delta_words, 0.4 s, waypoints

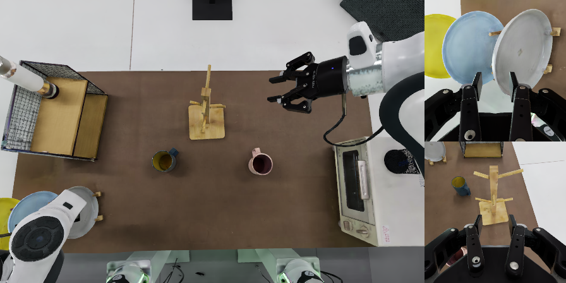R 163 485 208, -70 71 10, 13 -1 99, 47. L -491 650 -147, -58 81 -8, 80 58 12, 40. Camera 882, 1 99 15, 100 -1 0

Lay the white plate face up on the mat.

R open 1 L left 32 down 44 near 5 tipaway 0 close 1
